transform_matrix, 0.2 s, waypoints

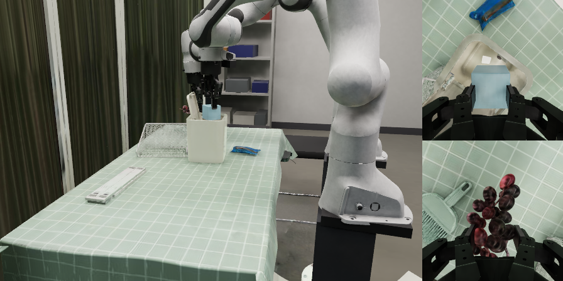R 627 -324 151, -9 -5 -99, -53 85 1, 48. L 483 -72 214, 0 0 -100, -72 69 0, 38. Camera 59 1199 446, 31 -91 -27, -95 -32 0
right matrix: -0.845 -0.527 -0.089 0.627 -0.525 0.850 -0.047 -0.324 0.101 0.007 -0.995 0.151; gripper: 0.048
left matrix: -0.691 -0.723 -0.005 0.483 -0.723 0.691 0.002 -0.072 0.002 0.005 -1.000 0.214; gripper: 0.038

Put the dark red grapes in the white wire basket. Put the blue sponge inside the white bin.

right gripper: 0.038
left matrix: -0.673 -0.739 0.000 0.489 -0.739 0.673 -0.003 -0.076 0.002 -0.002 -1.000 0.164; gripper: 0.000
